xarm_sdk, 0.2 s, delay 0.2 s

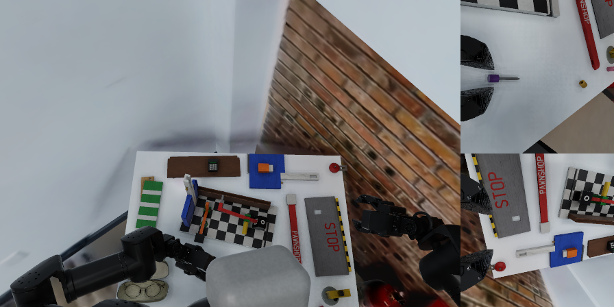R 351 -354 228, 40 30 -87, 91 -14 38, 51. L 183 75 21, -23 -58 -78, -93 37 0, 25. Camera 75 47 1248, 41 -1 -91, 1 -100 2
right.set_servo_cartesian([350.5, -353.9, 228.1, 156.3, -19.1, 89.7])
right.set_gripper_position(474)
left.set_servo_cartesian([182.7, 74.6, 20.5, -180.0, -38.7, -112.0])
left.set_gripper_position(230)

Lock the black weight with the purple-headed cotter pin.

right.set_gripper_position(479)
left.set_servo_cartesian([181.6, 70.6, 13.9, -180.2, -38.5, -111.8])
left.set_gripper_position(241)
